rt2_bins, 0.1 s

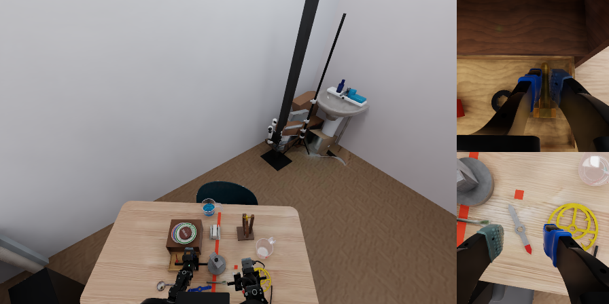R 195 -144 163, 52 9 -85, 16 -99 0, 40. L 306 120 25, 70 1 -72, 2 -100 1, 9. Camera -54 -70 1204, 71 1 -71, 2 -100 1

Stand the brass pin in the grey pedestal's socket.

0 128 128 128 128 128 128 149 127 129 128 128 128 128 255
